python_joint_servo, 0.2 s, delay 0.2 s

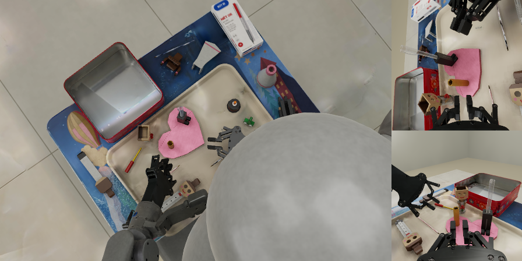R joints -27 7 -10 -58 1 -56 38, 205 -48 98, 66 75 -8, 75 -66 0, 11. L joints 19 41 44 -95 42 -4 -4, 230 72 79, 49 -62 -61, -77 3 -64, 11. Camera 107 74 1241, 13 -9 -99, -59 -81 0
right.servo_j([-0.463, 0.131, -0.172, -1.012, 0.018, -0.978, 0.666])
right.gripper.move(0.011)
left.servo_j([0.333, 0.707, 0.762, -1.652, 0.725, -0.068, -0.065])
left.gripper.move(0.011)

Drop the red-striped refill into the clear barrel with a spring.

right.servo_j([-0.457, 0.153, -0.213, -1.009, 0.029, -0.981, 0.631])
right.gripper.move(0.010)
left.servo_j([0.270, 0.775, 0.834, -1.734, 0.945, -0.002, -0.173])
